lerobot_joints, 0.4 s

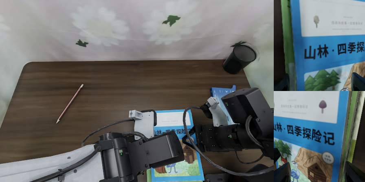R joints 26 51 31 -52 -22 29, 130 -184 88, 9 47 -88, 5 -88 -47, 67. L joints -77 100 61 -22 -12 -77, 129 -71 72, 32 -41 -85, -1 -90 43, 75. Camera 56 -3 565, 45 -2 -89, -2 -100 1
{"right_j1.pos": 26.5, "right_j2.pos": 50.7, "right_j3.pos": 31.0, "right_j4.pos": -51.8, "right_j5.pos": -22.4, "right_j6.pos": 28.8, "right_grip.pos": 68, "left_j1.pos": -76.8, "left_j2.pos": 100.1, "left_j3.pos": 61.3, "left_j4.pos": -22.1, "left_j5.pos": -12.4, "left_j6.pos": -77.1, "left_grip.pos": 76}

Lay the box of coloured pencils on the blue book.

{"right_j1.pos": 10.2, "right_j2.pos": 53.8, "right_j3.pos": 36.0, "right_j4.pos": -62.0, "right_j5.pos": -25.1, "right_j6.pos": 9.7, "right_grip.pos": 68, "left_j1.pos": -72.6, "left_j2.pos": 92.2, "left_j3.pos": 56.9, "left_j4.pos": -25.7, "left_j5.pos": -13.3, "left_j6.pos": -69.6, "left_grip.pos": 77}
